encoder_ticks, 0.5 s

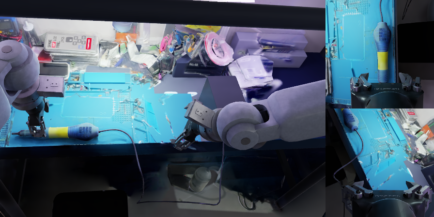R joints 34 63 -88 119 105 -39 45, 473 4 128, 56 22 -80, 79 -45 42, 102. L joints 16 -22 23 -94 13 22 80, 505 380 96, 21 -5 -98, -98 3 -21, 76. Camera -4 212 864, 58 -19 -80, -12 -98 14
2438,2761,1041,3397,3238,1608,2559,102,2234,1797,2308,978,2195,2299,2958,76

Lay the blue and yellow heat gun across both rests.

2438,2762,1041,3396,3238,1608,2559,102,2251,1773,2324,1015,2206,2267,2926,76
